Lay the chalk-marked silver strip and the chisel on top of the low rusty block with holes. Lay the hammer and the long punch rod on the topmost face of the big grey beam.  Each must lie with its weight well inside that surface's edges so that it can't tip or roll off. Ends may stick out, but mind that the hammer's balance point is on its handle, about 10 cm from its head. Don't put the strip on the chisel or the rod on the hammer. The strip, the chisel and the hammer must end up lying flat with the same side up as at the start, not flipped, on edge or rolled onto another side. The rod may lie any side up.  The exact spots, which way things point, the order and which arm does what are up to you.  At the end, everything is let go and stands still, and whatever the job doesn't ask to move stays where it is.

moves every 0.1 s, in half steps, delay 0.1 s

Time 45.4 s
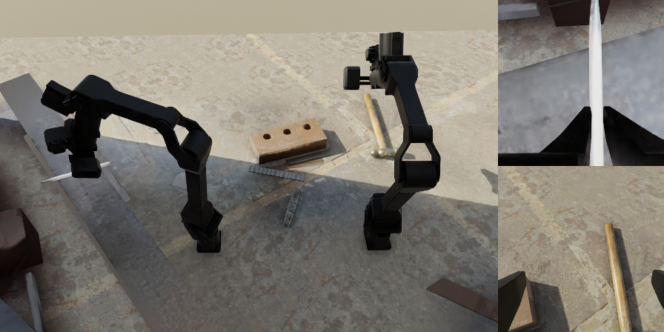C549 R586707511501567575600500499086 L393718435464592483462502592006

L501508501
L501508501
L500512500
L500500500
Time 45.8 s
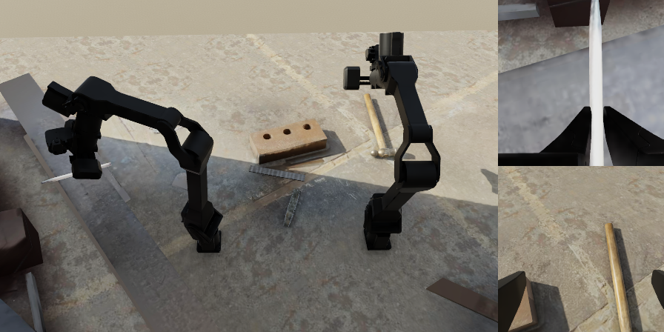C549 R586707511501567575600500499086 L393718435463591483462501592006

L500500500500500500494
hold
hold
hold
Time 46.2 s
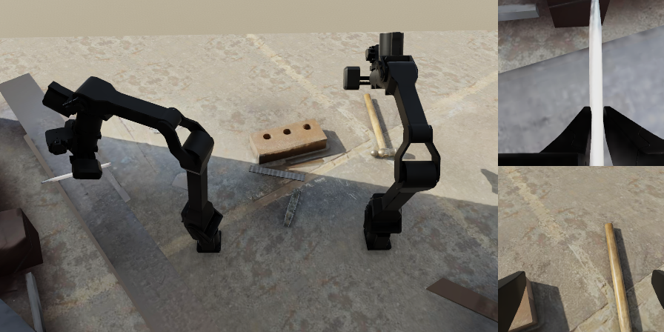C549 R586707511501567575600500499086 L393718435463591483462501592006

hold
L500502500500500500520
L500502500500500500520
L500502500500500500518
hold
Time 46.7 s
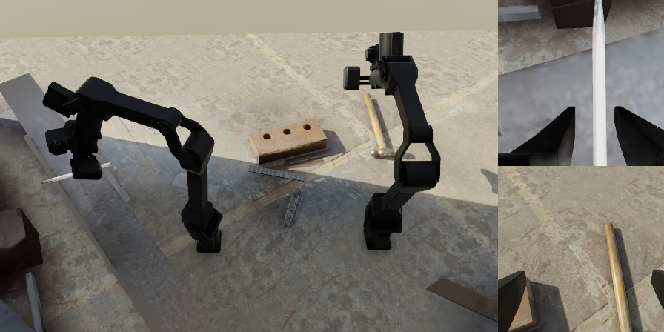C549 R586707511501567575600500499086 L393718435462591483461502592027

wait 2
L500502500
L500500500
R482516481492502500500 L501466504497504506500
R466534461483506500500 L503432509495506513500
R446552441476508501494 L520426544497532517500
R440560430472510502494 L536440576495556518500
